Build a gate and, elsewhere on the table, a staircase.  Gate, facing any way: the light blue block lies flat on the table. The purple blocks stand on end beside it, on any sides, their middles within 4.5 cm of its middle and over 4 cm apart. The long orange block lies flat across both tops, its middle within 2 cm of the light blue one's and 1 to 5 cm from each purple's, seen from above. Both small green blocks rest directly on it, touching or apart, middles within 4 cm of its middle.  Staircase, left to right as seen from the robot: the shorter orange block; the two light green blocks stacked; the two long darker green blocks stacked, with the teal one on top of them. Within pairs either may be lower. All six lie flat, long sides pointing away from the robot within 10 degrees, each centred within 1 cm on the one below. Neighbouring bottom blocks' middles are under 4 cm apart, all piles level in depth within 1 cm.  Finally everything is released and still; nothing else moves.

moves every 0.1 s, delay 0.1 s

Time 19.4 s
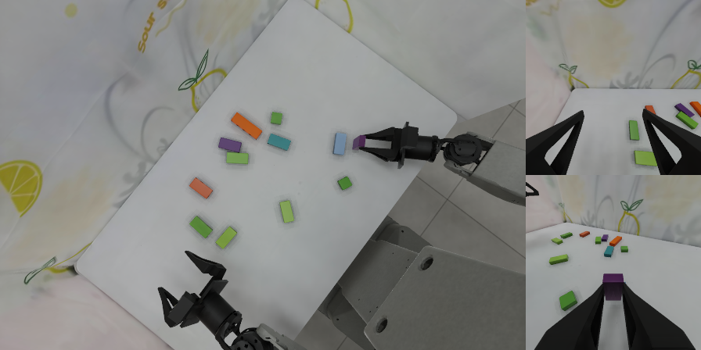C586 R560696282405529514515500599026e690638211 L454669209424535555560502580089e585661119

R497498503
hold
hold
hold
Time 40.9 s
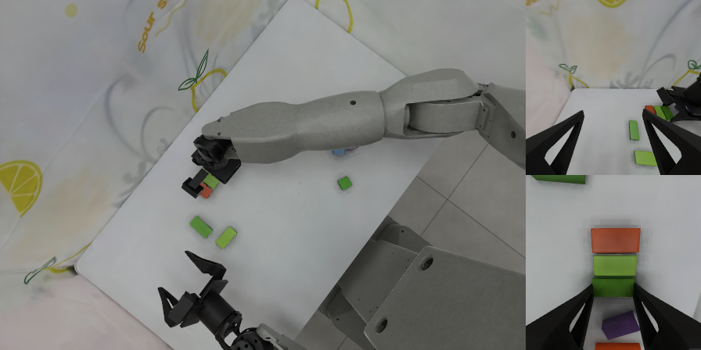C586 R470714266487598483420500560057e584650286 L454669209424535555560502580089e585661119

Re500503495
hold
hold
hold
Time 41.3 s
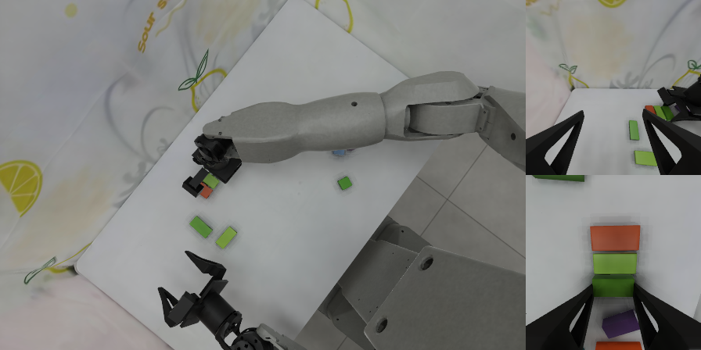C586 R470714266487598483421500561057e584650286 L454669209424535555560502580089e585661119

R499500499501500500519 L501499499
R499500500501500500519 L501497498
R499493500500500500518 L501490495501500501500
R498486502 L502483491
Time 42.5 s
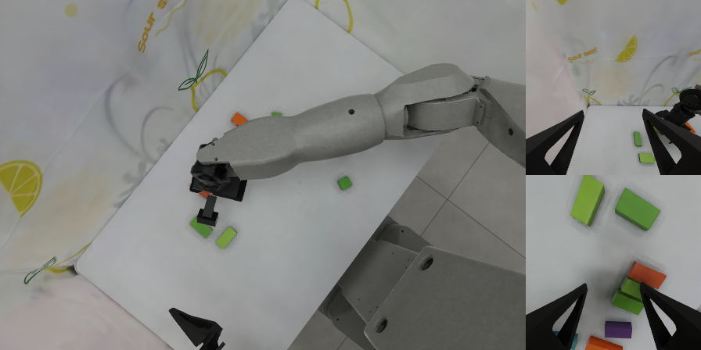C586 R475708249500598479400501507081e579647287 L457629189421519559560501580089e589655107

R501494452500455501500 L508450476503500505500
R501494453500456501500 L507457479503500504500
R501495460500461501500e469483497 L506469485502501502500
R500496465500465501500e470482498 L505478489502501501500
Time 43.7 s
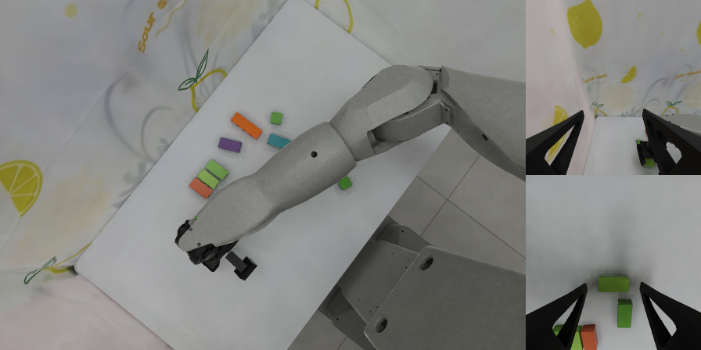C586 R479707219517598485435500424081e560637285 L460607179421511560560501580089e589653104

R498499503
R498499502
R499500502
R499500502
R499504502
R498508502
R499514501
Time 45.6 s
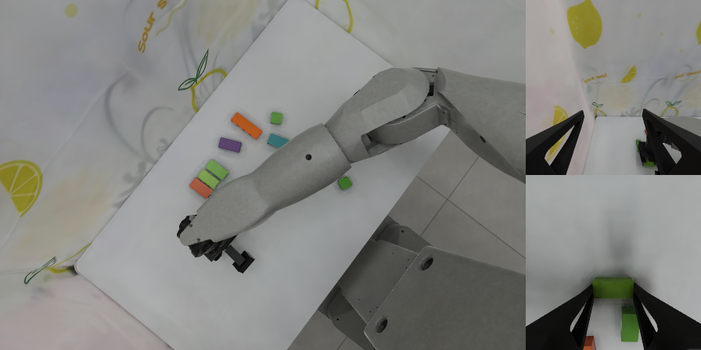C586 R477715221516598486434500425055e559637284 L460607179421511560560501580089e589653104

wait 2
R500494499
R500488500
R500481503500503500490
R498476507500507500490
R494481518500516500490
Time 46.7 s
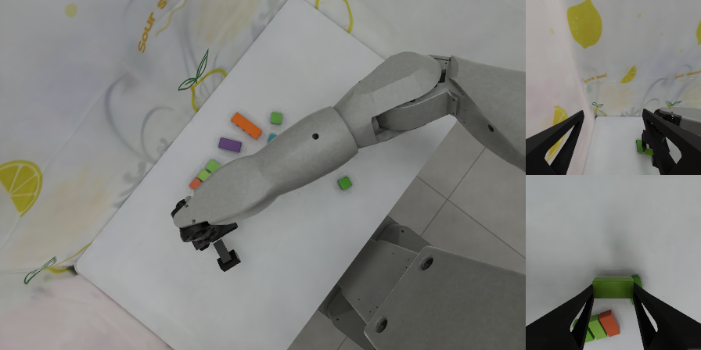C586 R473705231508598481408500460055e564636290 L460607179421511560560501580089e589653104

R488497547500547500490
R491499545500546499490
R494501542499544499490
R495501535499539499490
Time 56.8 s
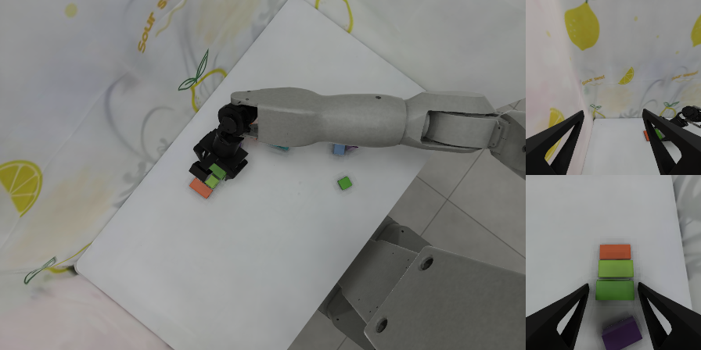C586 R469705264465581454420500561074e596657280 L461608181422508562563501578089e590653103

R507477506497503502500 L511526522500508500491
R511481508496505503500 L513528526500509500491e509494497
R518484509493508505500 L516535533500511500495e506496498
R524486508491509507500 L517538537500512500500
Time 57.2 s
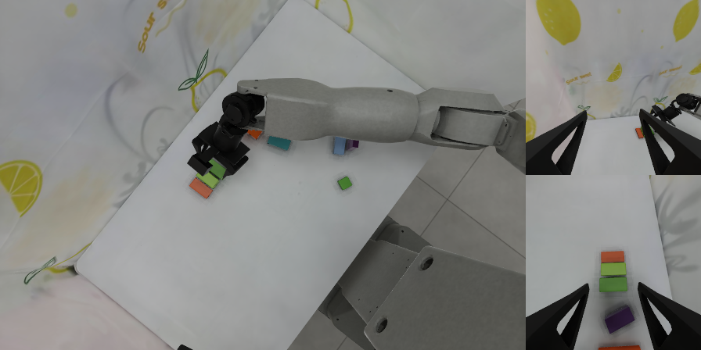C586 R471693267455575451426499567074e604658279 L467619195432506573574501568080e592651101

R529484509490511508500 L521546544498515499500
R524491505493507505500 L513530527498510499500
R525488504493508506500 L514530529498510499500
R516489504495506505500 L506517518499505501500e494504502
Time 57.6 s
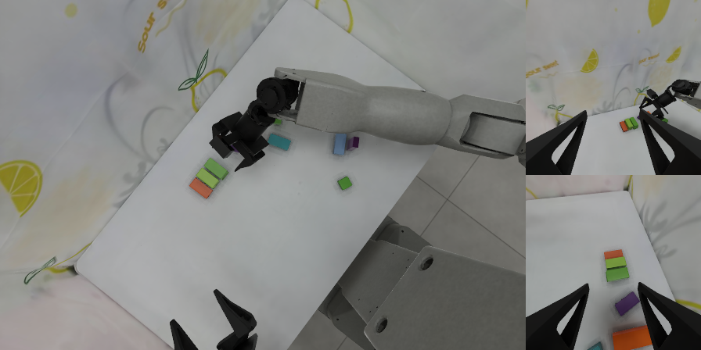C586 R480687271442565451435500576074e617661275 L474632207445509583583501555080e589651099

R520481507494509508500 L516533536497512498500
R521486504494508507500 L506521522497507500500
R527480507493510509500 L515530538497513499500
R526485506494509507500 L508519523497508500500
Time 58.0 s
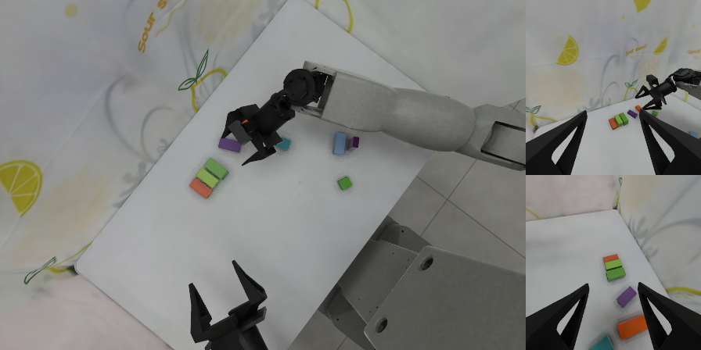C586 R485680275430555454444499583074e627663269 L478641217454513588589501546080e585653100

R527482505494510508500 L516534540494513498500
R525480507495511509500 L508521525495508500500
R529475509494512510500 L516533541494513498500
R527479505494511509500 L506519524496507500500
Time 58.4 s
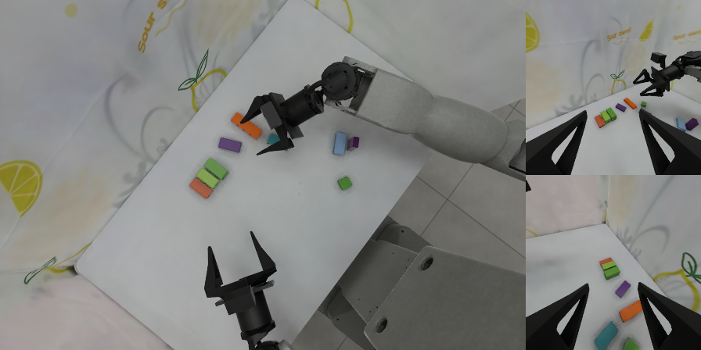C586 R495670281417542463458498591074e639664259 L484652229468520593595501533080e576657101

R529477505495512509500 L513531537492512499500
R528477507496512508500e529498468 L506520525494508500500
R532471509496514510500e530496462 L513531537491512499500
R528476508497512508500 L509523528493509500500
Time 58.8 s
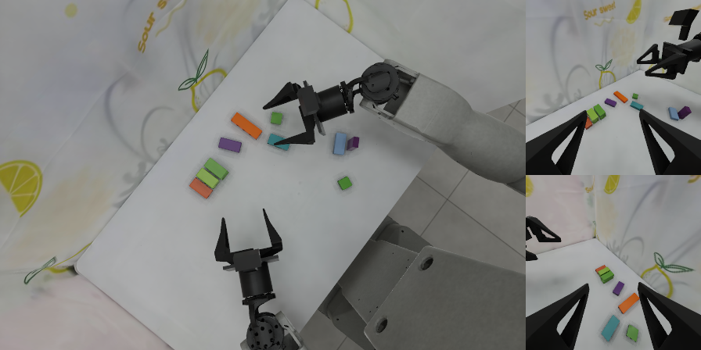C586 R506659285407529476475498597074e650664246 L491664242482530594598500519080e566660105

R534471510497515509500 L510527534490511500500
R527476507498512507500 L508522527491509501500
R535465513499516509500 L508527533490510501500
R527477509499512506500 L507522529491509501500
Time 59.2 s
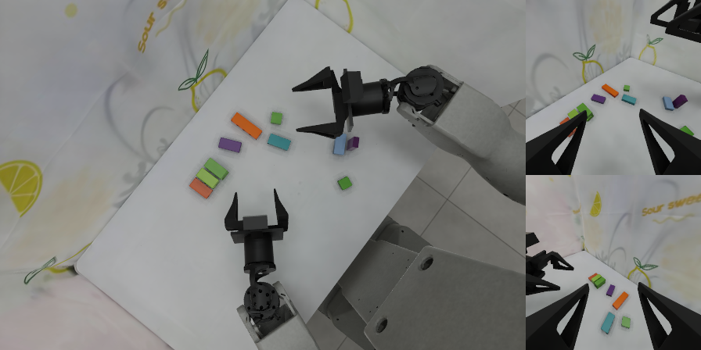C586 R519646291401517498497498600074e658661229 L498676255498544590600500503080e553665113

R537465513499517507500 L511531538486512502500
R545459516499521507500 L515538545482515503500
R554448523500525507500 L514542551480516504500e444508553
R550454517499522504500 L516544554478517505500e442505562
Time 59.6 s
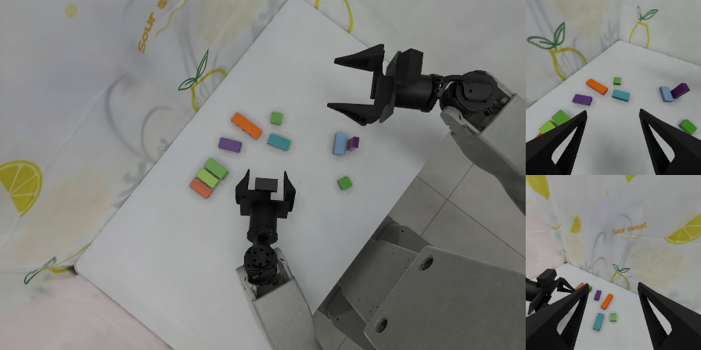C586 R535631299403508523523498597074e661659215 L504687266509558581599500489080e542667122

R545459516499520502500 L514542551478516506500e446502564
R542459518500519501500 L514539551478515506500e449499567
R534466513499516500500e501495486 L511533545481513506500e457497563
R530470512499514499500e503497495 L507527540483511507500e463495557
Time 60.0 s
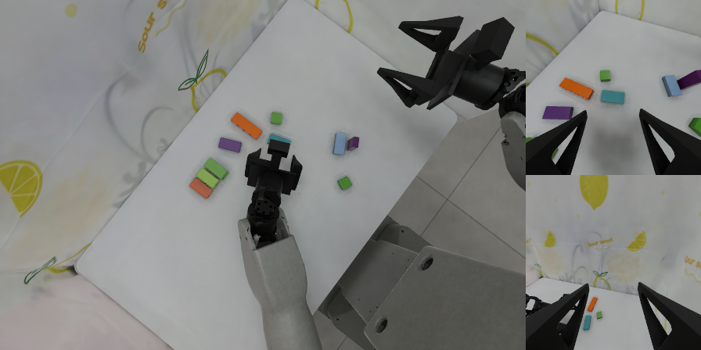C586 R553614307414507550550500586074e660656202 L510701279518576563596500472080e529667139

R523477508499510498500 L502518531488508506500e474495545
R520481508500509498500 L499509522492505504500e484496532
R512486505500506500500e504500504 L498502512497502502500
R509489504499504500500e507499507 L497500505
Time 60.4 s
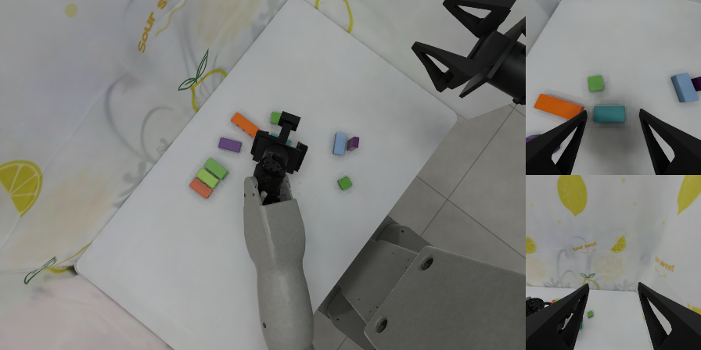C586 R559608310420509559560500580074e660656202 L512705287519581555594501466080e523667150

R504495501 L497502501
R502497501 L497502500
L497500501
Re506498502 L497500501e504501503
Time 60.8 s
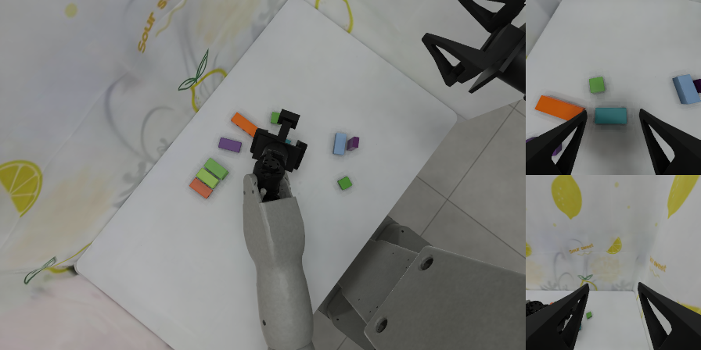C586 R561607310421510560560500580074e661656203 L512705287519582554594500466080e523667151

Re507497502 L498500501e504501503
hold
L503501500
L502501499
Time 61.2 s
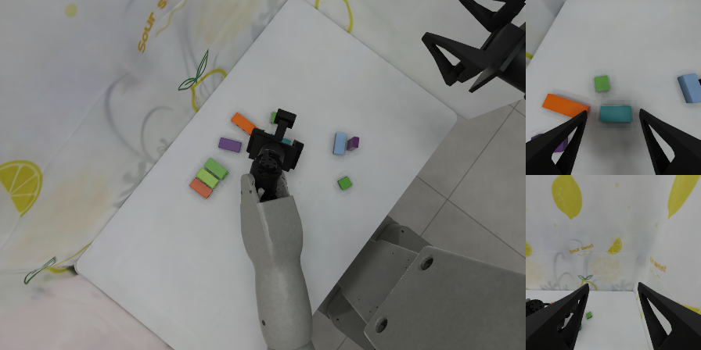C586 R560606310421510560560500580074e662656204 L510705287518582554594502466080e523667151

hold
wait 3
L502505499
L502510499499501500500
L502517498
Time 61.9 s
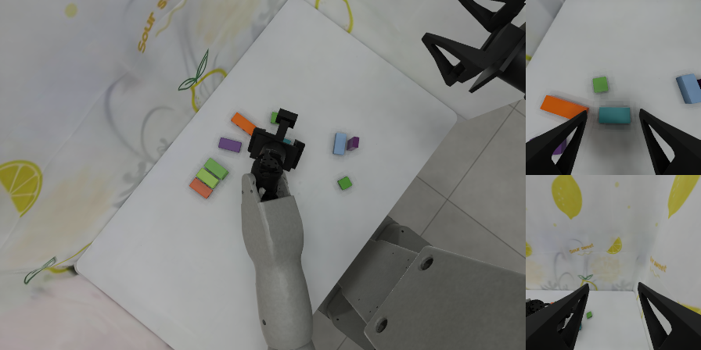C586 R560606310421510560560500580074e662655204 L510707287519582554594501465080e524667151

L499520498
L501518498e514503501
L501515498e515504501
L505510499
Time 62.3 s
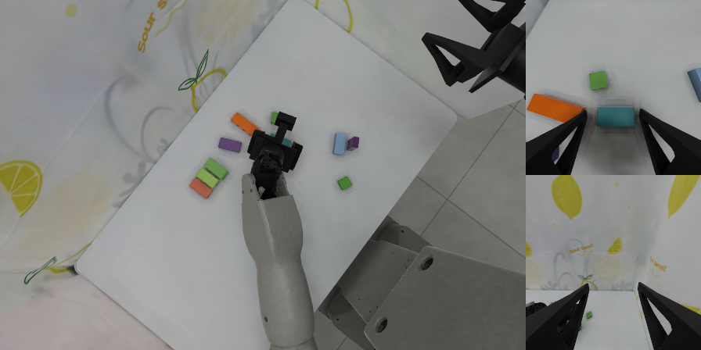C586 R560606310421510560560500580074e663655204 L510713287518583554594502465080e526667152

L503506499
L501503499500500500460
L500503499500500500460
L501503499500500500460
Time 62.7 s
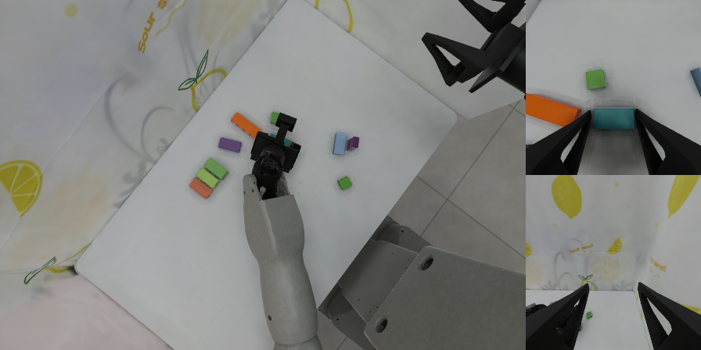C586 R560606310421510560560500580074e663655204 L511713287518582554594502465057e528668152

L500502499500500500460e507501501
L501503498499500500460e507501501
L502503499499499500460
L501502499
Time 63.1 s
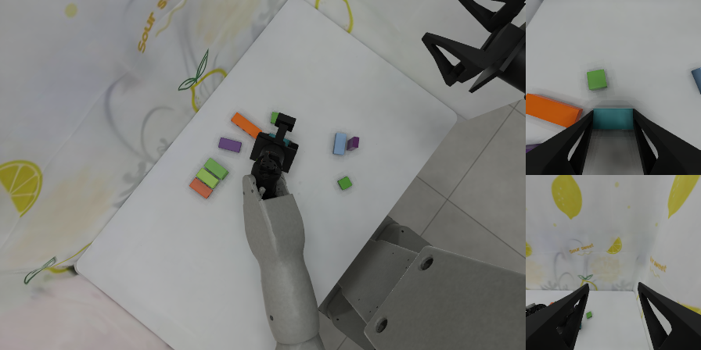C586 R560606310421510560560500580074e663655204 L510713287518582554594502465057e529668153

hold
L500502499
L500501499
L500501498
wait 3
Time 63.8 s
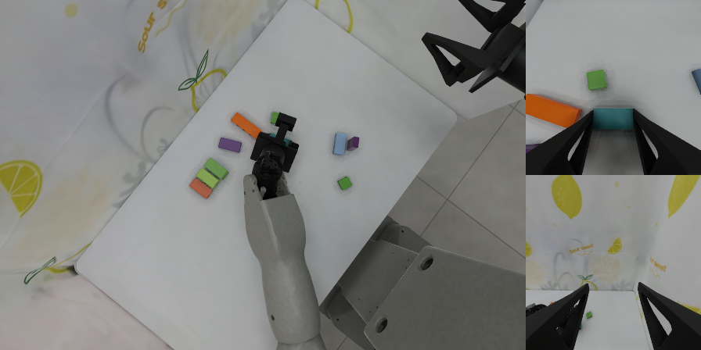C586 R560606310421510560560500580074e663655204 L510713287518582554594502465057e529668153

hold
L500495500
L500489500
L493480498501502500490
L485472496502504500490
L466473490501506501490e473494495
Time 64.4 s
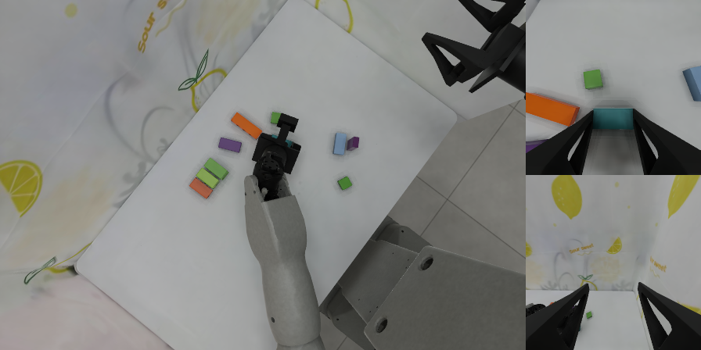C586 R560606310421510560560500580074e663655204 L512710283523583551592498461057e525667151

L449475488502508502490e463490495
L431476485503510503490
L427478479502512503490
L425480478501511503490
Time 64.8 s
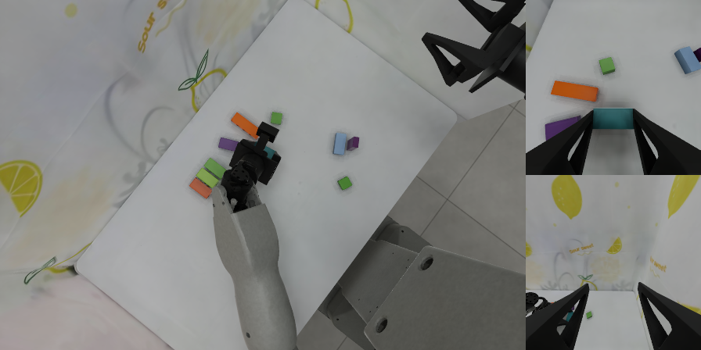C586 R560606310421510560560500580074e663655204 L494704277530582549586499450057e514663147

L428480479501510503490
L445485486501508502490
L457491491502506502490
L477500498502504501490
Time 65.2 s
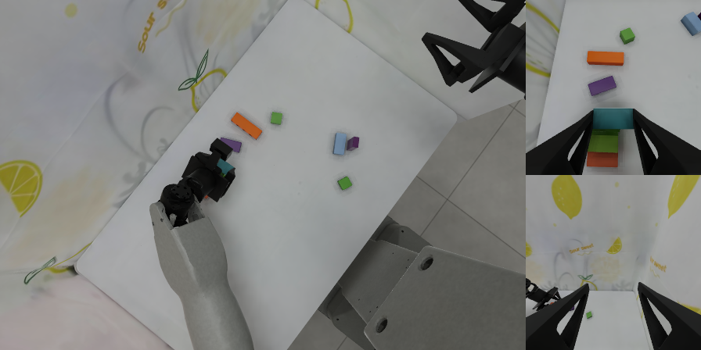C586 R560606310421510560560500580074e663655204 L472701269533583545581501441057e500658144

L489506501
L495506504
L497503505
L498500506
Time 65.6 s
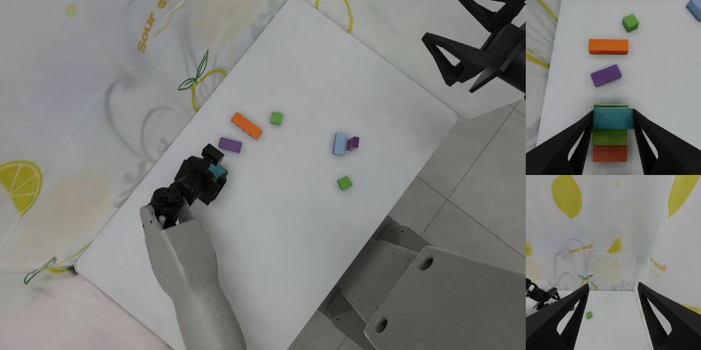C586 R560606310421510560560500580074e663655204 L470705268534583545580501440057e499657145

L497499505
L497497504
L497497503
L497497503
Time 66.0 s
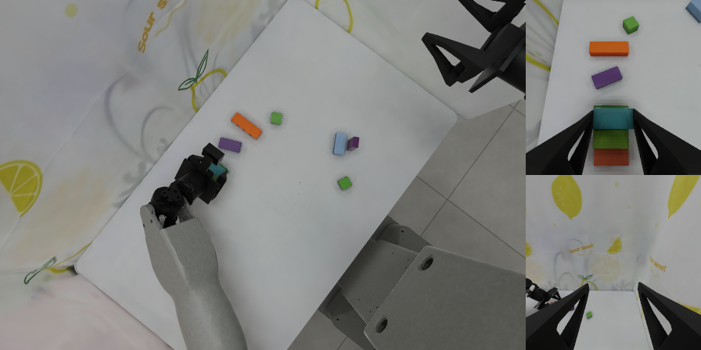C586 R560606310421510560560500580074e663655204 L470705268534582546580501439057e499657145

L497496504
L497496504
L498498503
L498498502
L499498501
L499499501
L499499501
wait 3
L499499500500501500520
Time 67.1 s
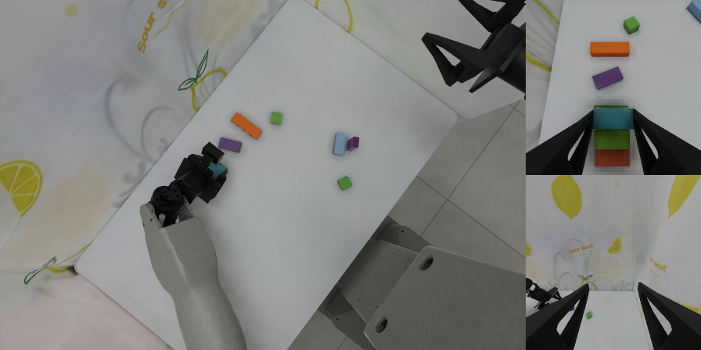C586 R560606310421510560560500580074e663655204 L470705269534582546579501439057e498657145

L499500500500501500520
L499493500500500500518
L500486500
L502477501498503501477
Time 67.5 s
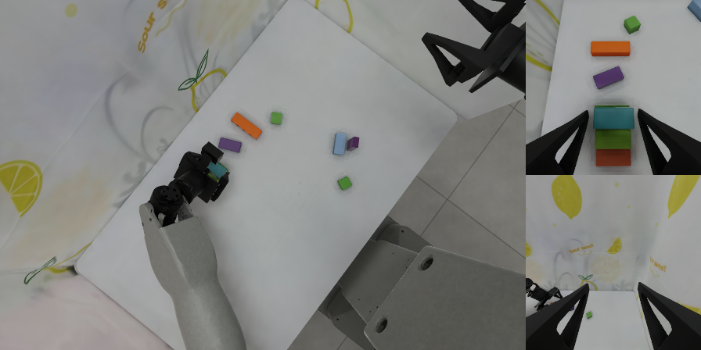C586 R560606310421510560560500580074e663655204 L470703269534583545579500439070e496656146

L502472502497506503477
L500476505494511507487
L502484508491516510500
L505492511488523515500
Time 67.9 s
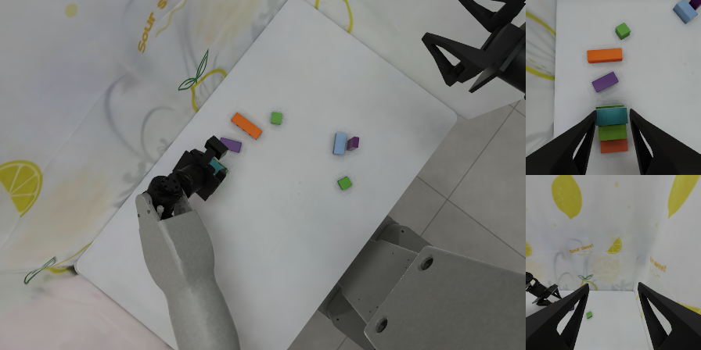C586 R560606310421510560560500580074e663655204 L472698269533589532570500428051e491652150

L504495514487527519500
L506498518487533524500
L508499521488536528500e473469544
L510502522491537530500e478472539
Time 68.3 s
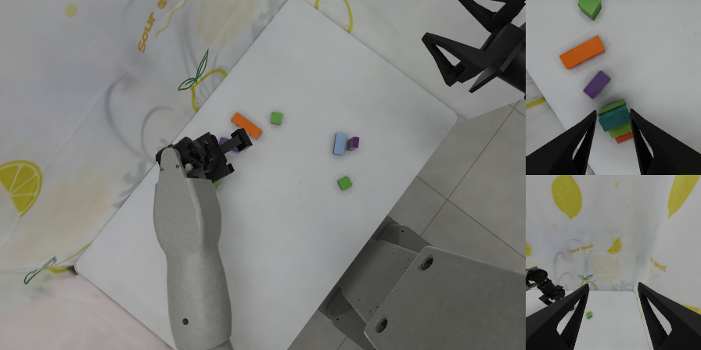C586 R560606310421510560560500580074e663655204 L476700274508600504531501405051e481643163

L508505521493539532500e482475534
L506506520497535530500
L508505519501529524500
L506504514503520516500
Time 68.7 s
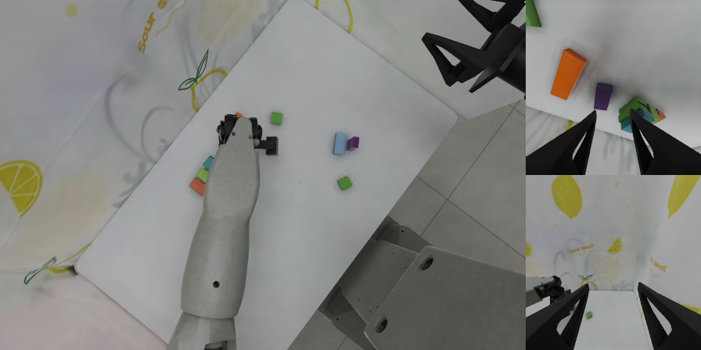C586 R560606310421510560560500580074e663655204 L481705281471596505485500401051e478637172

L503506507502515512500
L502505504501508507500
L500501503501504504500
L501499502
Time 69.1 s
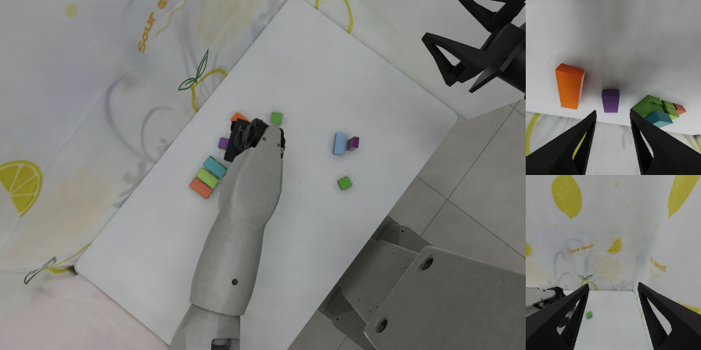C586 R560606310421510560560500580074e663655204 L481707282463592509475499403051e477637173

L500498502
L500498501
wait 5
L500504500500500501500
L499508501501500503500
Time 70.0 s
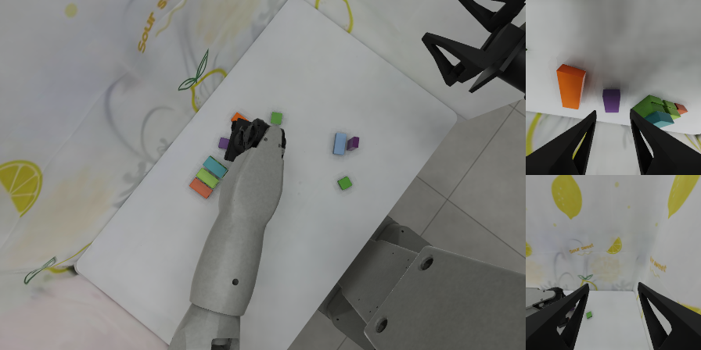C586 R560606310421510560560500580074e663655204 L481707283462592510474500403051e478637173

L499513502502500506500
L501519500502500507500
L503518499501500506500
L503515499501500505500
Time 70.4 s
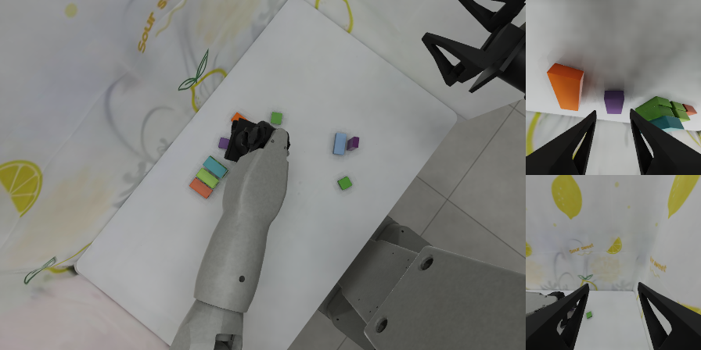C586 R560606310421510560560500580074e663655204 L479710284454588513473500404051e478637174

L505513498
L505511497
L504508496500499500460
L503507497500499500460
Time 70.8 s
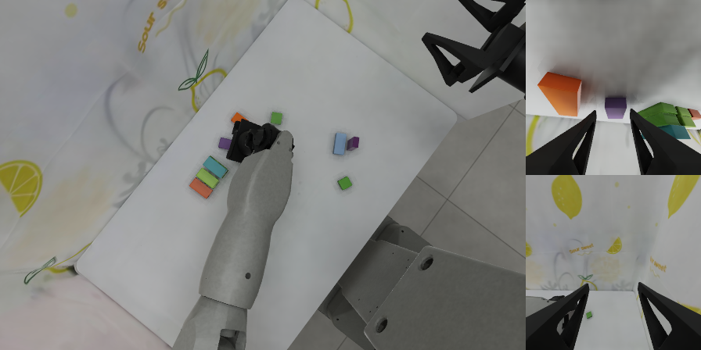C586 R560606310421510560560500580074e663655204 L479712284451586514474500404038e479638174

L504507497500500500463
L505507496499500499474
L505507496499500499474
L504507497499500499474
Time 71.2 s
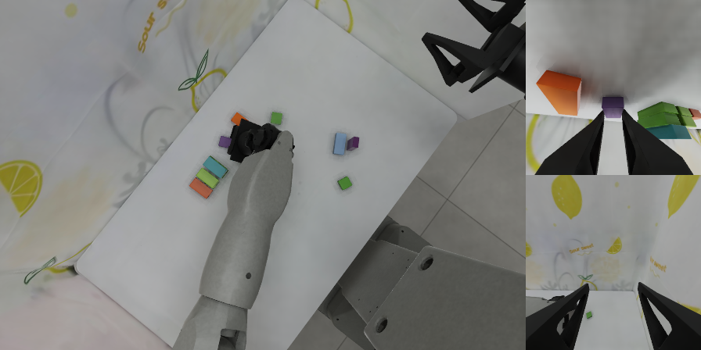C586 R560606310421510560560500580074e663655204 L479712285450586514474501404027e480638174

L503506497
L504506497
L503505497
L503505497
L503506497
L503505497
L503505497
L503506497
L503505497
L503505497
L503499497499500497490
L504493497498500494490
L509478498497500488490
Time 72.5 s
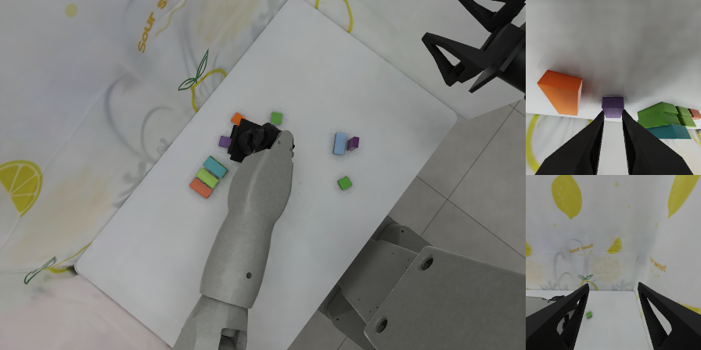C586 R560606310421510560560500580074e663655204 L482711284456589512474500404027e479638174

L509463499496500485490
L514455503496499482490
L521455505496498480490
L536458506494498474490
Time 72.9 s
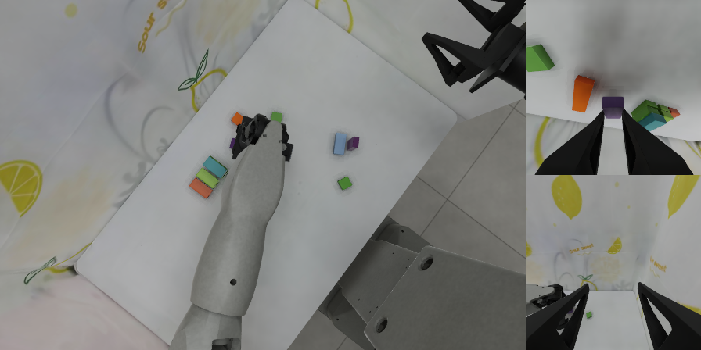C586 R560606310421510560560500580074e663655204 L489701282480598505476499403027e478637174

L547460507493499469490
L559468509493498463490e506498518
L567478507492498459490e510502518
L565492503491498458490
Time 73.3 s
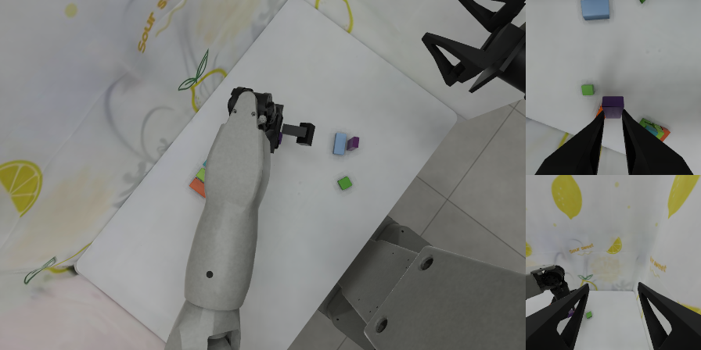C586 R560606310421510560560500580074e663655204 L515687285538592493480501402027e482639180

L561498505492497459490
L557511503493497464490e526517511
L556520499493499467490e525514511
L538522501495500477490
